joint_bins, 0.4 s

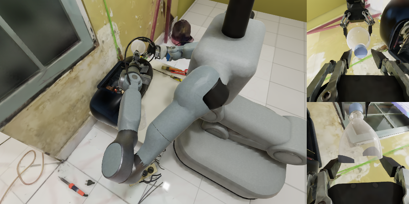R joints -67 48 8 95 -53 27 37, 498 -136 319, 68 63 38, -18 -35 92, 89. L joints 21 -32 37 -121 55 -3 8, 451 -49 334, 50 -84 -22, 23 37 -90, 50. Camera 7 528 921, 26 -47 -84, -87 -48 0

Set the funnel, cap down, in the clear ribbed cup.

128 128 128 128 128 128 128 141 129 132 128 126 127 128 126 140
